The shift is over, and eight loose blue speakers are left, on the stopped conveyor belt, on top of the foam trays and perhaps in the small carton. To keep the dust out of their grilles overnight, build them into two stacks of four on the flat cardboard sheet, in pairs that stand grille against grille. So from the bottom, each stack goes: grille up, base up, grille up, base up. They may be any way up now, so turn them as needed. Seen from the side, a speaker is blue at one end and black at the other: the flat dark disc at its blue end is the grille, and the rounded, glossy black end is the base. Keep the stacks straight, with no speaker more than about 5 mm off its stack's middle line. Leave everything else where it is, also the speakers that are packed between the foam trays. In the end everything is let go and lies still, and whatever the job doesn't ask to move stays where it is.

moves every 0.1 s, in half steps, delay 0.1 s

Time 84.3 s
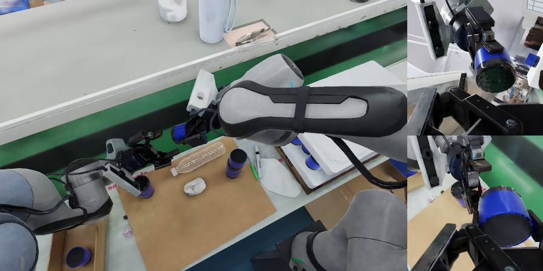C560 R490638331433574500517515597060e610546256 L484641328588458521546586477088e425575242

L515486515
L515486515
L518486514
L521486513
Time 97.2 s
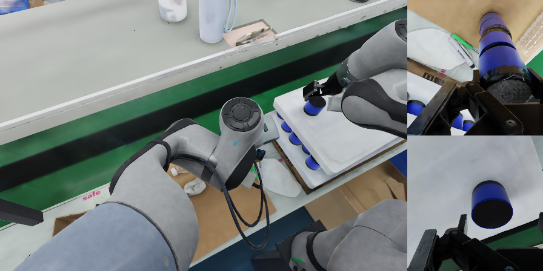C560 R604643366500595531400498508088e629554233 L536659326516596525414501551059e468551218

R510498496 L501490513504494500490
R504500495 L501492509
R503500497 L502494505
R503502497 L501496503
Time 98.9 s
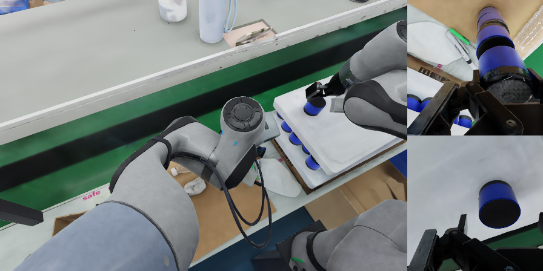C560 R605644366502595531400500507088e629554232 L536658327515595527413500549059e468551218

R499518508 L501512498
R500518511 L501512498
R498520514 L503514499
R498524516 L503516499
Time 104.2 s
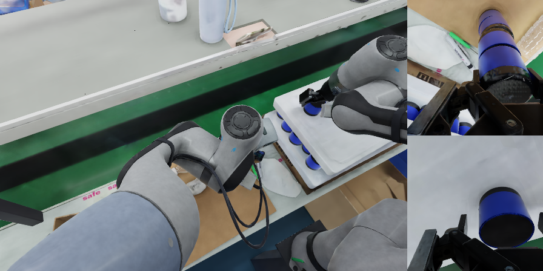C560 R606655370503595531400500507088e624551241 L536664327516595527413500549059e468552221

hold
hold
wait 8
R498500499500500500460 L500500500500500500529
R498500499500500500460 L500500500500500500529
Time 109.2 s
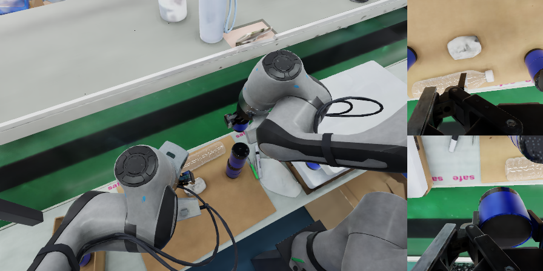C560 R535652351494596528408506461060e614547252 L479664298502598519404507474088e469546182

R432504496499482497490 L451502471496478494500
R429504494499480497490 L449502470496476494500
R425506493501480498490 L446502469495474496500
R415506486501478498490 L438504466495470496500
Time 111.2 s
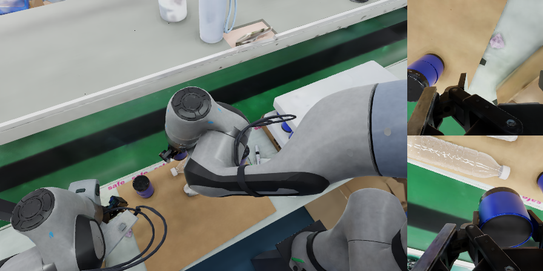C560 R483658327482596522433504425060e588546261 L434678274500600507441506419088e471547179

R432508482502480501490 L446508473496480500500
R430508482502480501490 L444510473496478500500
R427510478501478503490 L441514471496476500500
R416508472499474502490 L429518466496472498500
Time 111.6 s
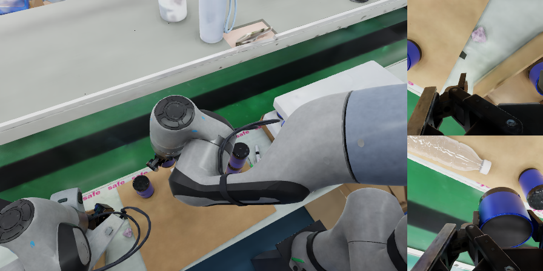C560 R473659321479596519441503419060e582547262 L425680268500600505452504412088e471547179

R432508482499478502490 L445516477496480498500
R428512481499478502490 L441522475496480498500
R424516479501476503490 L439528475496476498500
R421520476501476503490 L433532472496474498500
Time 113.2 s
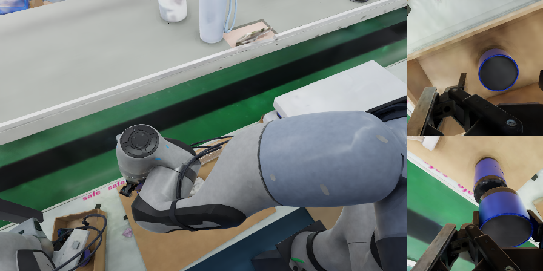C560 R450669306472595511462500408060e564553263 L405690252500600501484501401088e463545189

R485508515 L480510511
R487504516 L482508512
R489502515 L481506514
R489502515 L483506515
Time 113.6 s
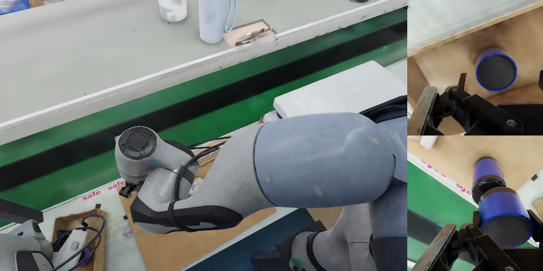C560 R449670306472595511462500407060e563553263 L404691251500600501485501401088e462545190

R489502515 L483506515
R489502515 L483506515
R489502515 L483506515
R489502515 L483506515
R492502514 L486506514
R495504513 L489506511
R499502513 L494506508
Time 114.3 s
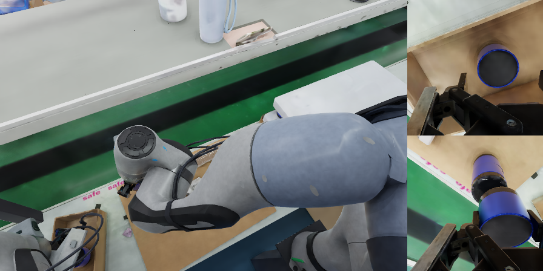C560 R448670307471595511463500407060e563554263 L402691252500600500485500401088e461545191

R500502511 L498502504
R502500510
R502498510 L502496501
R503498508 L504496500
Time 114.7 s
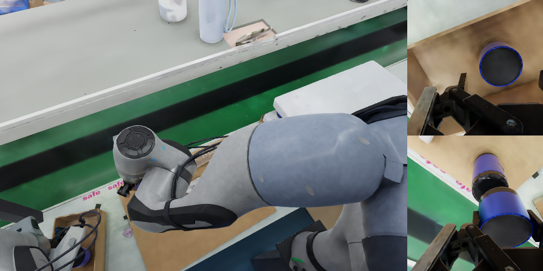C560 R448671307471595511464500407060e562554263 L402692253501600500485500401088e458545193

R503498508 L504496500
R503498508 L504496500
R503498508 L504496500
R503500508 L504496500
R503500508 L504496500
R504500506 L504496500
R503500503 L504496500
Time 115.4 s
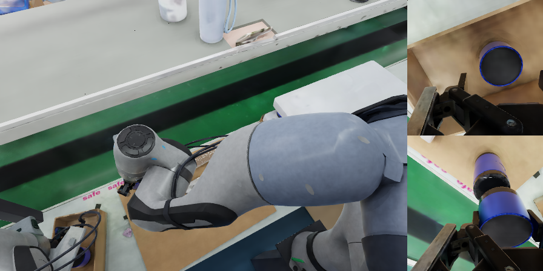C560 R448671308471595511464500407060e562554263 L401692253501600500485500401088e458545193

L504496500
L504496500
R503502503 L505502498
R503506503 L507506494
R503508503 L508510492
R505510504 L508516490
R505512504 L508520490
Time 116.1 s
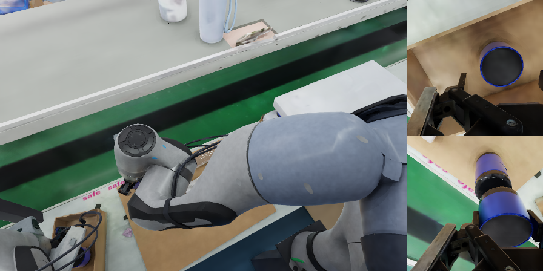C560 R448671308471595512464500407060e562554263 L402692253500600500485500401088e458545193

R506510502 L506522492
R506510502 L505526493
R506510502 L504528495
R506510502 L503530497
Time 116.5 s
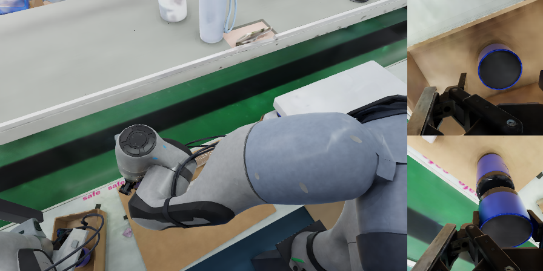C560 R448672309471595512464500407060e561554264 L402694252500600501485501401088e458545193

R506512500 L503532497
R506512500 L503532497
R507512499 L503532497
R507512499 L503532497
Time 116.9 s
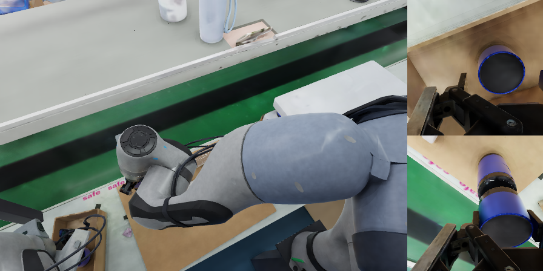C560 R448674309471595512464500407060e560555264 L402696252500600501485501401088e455545196

R507512499 L502532496
R507512499 L502530494
R508512497 L502530494
R508512497 L502530494
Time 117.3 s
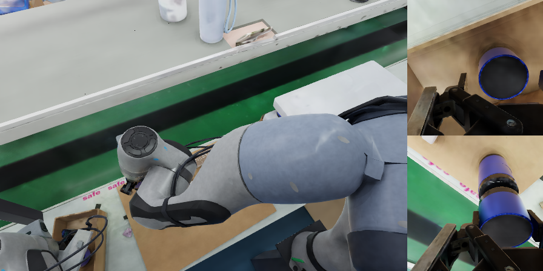C560 R448675310471595512464501407060e559555264 L402699253500600501485501401088e453546198

R509510495 L500530496
R509508495 L500524496
R509506495 L500520494
R509504495 L500514496
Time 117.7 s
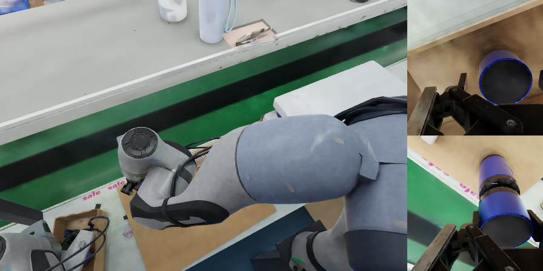C560 R448676310471595512464501407060e559556264 L403702253500600501484501401088e450546200

R509504495 L498512495
R507502494 L498510495
R506500496 L498510495
R504498495 L498510495
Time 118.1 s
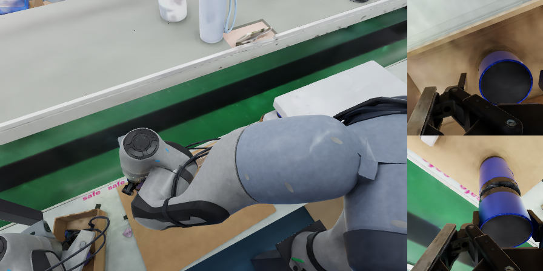C560 R449677310471595512464501407060e559556264 L403702252500600501484501401088e450546200

R504498495 L498510495
R502498494 L498510495
R504498495 L498510495
R504498495 L497508497
R504498495 L497506497
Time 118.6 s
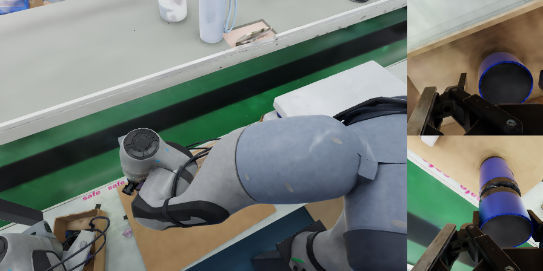C560 R449677310471595512464501407060e559556264 L403703252500600500485500401088e449547201

R504498495 L496502498
R504498495 L496500500
R504498495 L496498500
R504498495 L496498500
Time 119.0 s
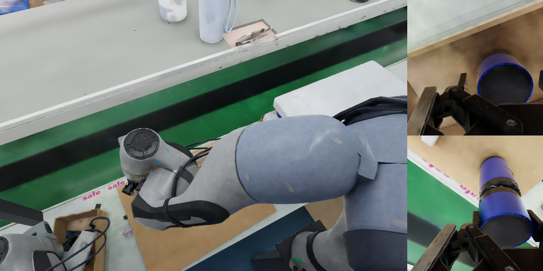C560 R449677310471595512464501407060e559556264 L403704252501600500485500401088e449547202

R504498495 L496498500
R504498495 L496498500
R504498495 L496498500
R504498495 L496498500
R503498497 L496498500
R503498499 L497498501
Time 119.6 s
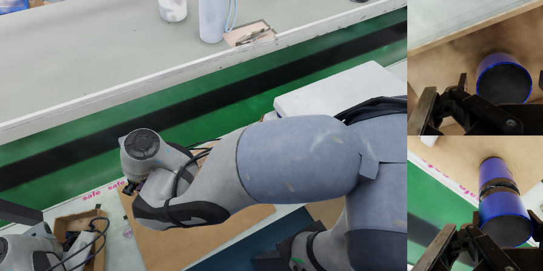C560 R449677309471595512464500407060e559556264 L403704252500600500485500401088e449547201

L498498504
L498498504
L498498504
R502498501498500499528 L499498502500500500460
R502498501498500499529 L499498502500500500460
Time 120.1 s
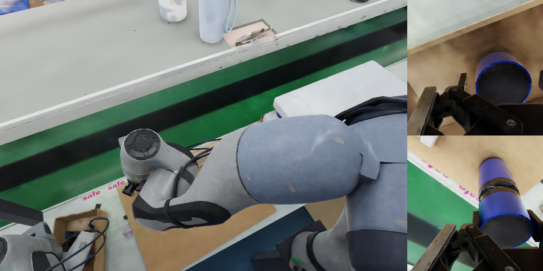C560 R449677309471595512464500407060e559555264 L403703252500600500485500401088e449547201

R502498501500500500529 L499498502500500500460
R500498500500498500522 L499498502500500500460
R500496500500498500510 L499498502500500500460
R499496502 L501498503500500500460
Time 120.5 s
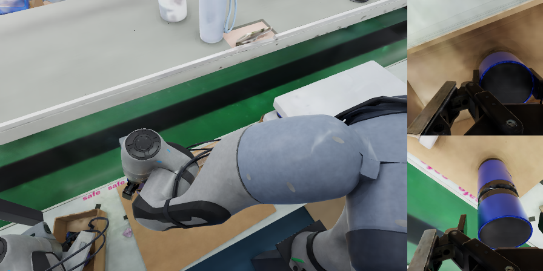C560 R449677309471595511464500407088e559555264 L403703252500600500485500401060e449547201

R498496504 L501498503500500500460
R498496504
R498496504
R498496504
R498496504
R498496504
R501482503 L500478504499500497490
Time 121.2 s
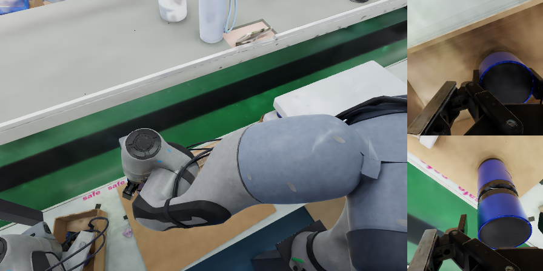C560 R449677309471595511464500407088e560555264 L402703252500600500485500401060e449547201

R504466502 L502456505500500494490
R507442503493502506500 L504426517505500483490
R511424505489502511500 L506396528511498472490
R513426510482502516500 L514384540520500463490
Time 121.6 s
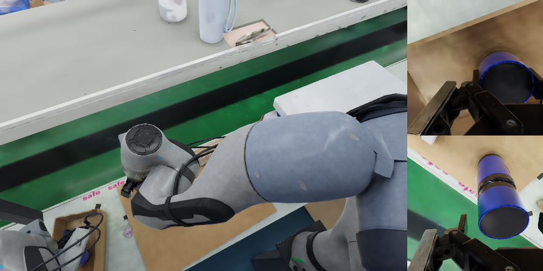C560 R449672309468594510464497407088e562554264 L402700253505600499487500401060e450546200

R515436515478502521500 L523382549525500456490
R517454516477502525500 L533394555529500451490
R516470518477504525500 L542408561530500449490
R515476515478504526500 L550420566530500448490
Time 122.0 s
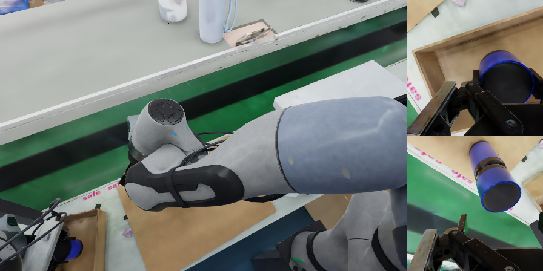C560 R450661312456590499464482408088e569551264 L403684258526596508491511401060e455545193

R514476512478506528500 L557426571530500448490
R516470509478506528500 L563432574530500449490
R518464508478506528500 L565440577530500449490
R516472504483504519500 L550460562524502462490
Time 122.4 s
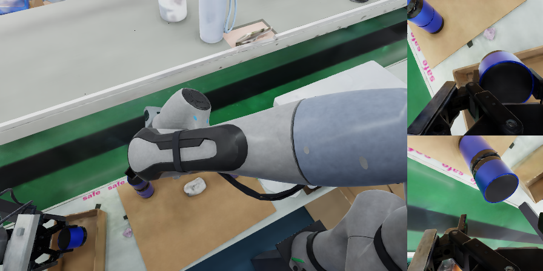C560 R452658314442581491466466413088e573550265 L411673266549585520498524403060e453545192

R516470502483504519500 L551464560524502462490
R517468501483506521500 L558460563527500461490
R515474500486504518500 L550464557525500467490
R520474504485506520500 L555460560525498465490
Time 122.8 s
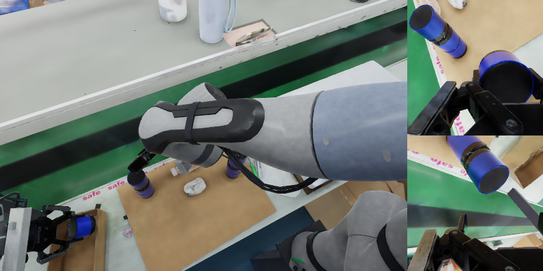C560 R454653315433573486468454417088e577548264 L419668272563573527504531405060e450546195

R522470505483506521500 L561454562527498461490
R518476503486506518500 L552458556525498467490
R521474507485506520500 L554456557527498466490
R521472507484506524500 L558452563529496462490
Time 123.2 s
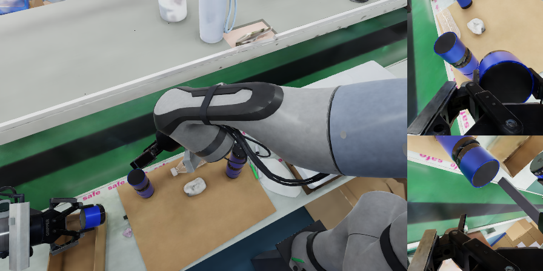C560 R456649315425564483472446421088e580548263 L427663278574559533511537408059e448546197

R519478506485504520500 L551458556526496468490
R525478508484506522500 L552456558527496466490
R525476508482506523500 L554452563529496460490
R522480505485506520500 L544458555525496467490
